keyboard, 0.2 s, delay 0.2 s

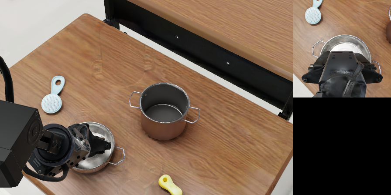R -115 575 333, -6 83 56, 100 4 5, 46. Camera 610, 0 79 61, 100 0 0

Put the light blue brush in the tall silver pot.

> a7 r8 w23 e1 l6
